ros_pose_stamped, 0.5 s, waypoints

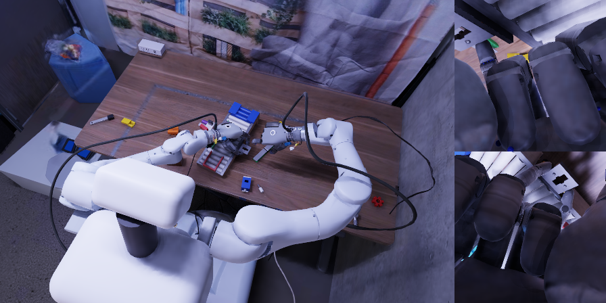R 515 -155 144, 28 19 -94, -11 -97 -23, 63, tips -58 -127 242, -54 -203 242, -19 -136 143, 4 -133 146, 21 -137 140. L 522 -64 62, 7 -28 -96, 98 -18 12, 37, tips -83 143 217, -83 192 217, -35 142 113, -14 142 110, 7 145 107. Camera -170 -242 1221, 48 18 -86, 34 -94 0
right_pose: {position: {x: 0.5150, y: -0.1551, z: 0.1436}, orientation: {x: -0.983, y: 0.071, z: -0.134, w: 0.108}}
right_gripper: {position: 0.0629}
right_thumb: {thumb_x: -0.0583, thumb_y: -0.1272, thumb_z: 0.2416}
right_index: {index_x: -0.0537, index_y: -0.2027, index_z: 0.2417}
right_middle: {middle_x: -0.0189, middle_y: -0.1355, middle_z: 0.1435}
right_ring: {ring_x: 0.0043, ring_y: -0.1326, ring_z: 0.1463}
right_little: {little_x: 0.0211, little_y: -0.1369, little_z: 0.1397}
left_pose: {position: {x: 0.5222, y: -0.0639, z: 0.0616}, orientation: {x: 0.765, y: 0.627, z: -0.062, w: 0.131}}
left_gripper: {position: 0.0374}
left_thumb: {thumb_x: -0.0830, thumb_y: 0.1426, thumb_z: 0.2168}
left_index: {index_x: -0.0833, index_y: 0.1919, index_z: 0.2175}
left_middle: {middle_x: -0.0351, middle_y: 0.1418, middle_z: 0.1135}
left_ring: {ring_x: -0.0139, ring_y: 0.1417, ring_z: 0.1096}
left_little: {little_x: 0.0071, little_y: 0.1450, little_z: 0.1071}

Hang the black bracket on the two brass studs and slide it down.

right_gripper: {position: 0.0647}
right_thumb: {thumb_x: -0.0581, thumb_y: -0.1279, thumb_z: 0.2416}
right_index: {index_x: -0.0537, index_y: -0.2025, index_z: 0.2417}
right_middle: {middle_x: -0.0189, middle_y: -0.1354, middle_z: 0.1437}
left_pose: {position: {x: 0.5231, y: -0.0644, z: 0.0582}, orientation: {x: 0.766, y: 0.627, z: -0.061, w: 0.128}}
left_gripper: {position: 0.0000}
left_thumb: {thumb_x: -0.0831, thumb_y: 0.1425, thumb_z: 0.2168}
left_index: {index_x: -0.0834, index_y: 0.1921, index_z: 0.2175}
left_middle: {middle_x: -0.0351, middle_y: 0.1417, middle_z: 0.1136}
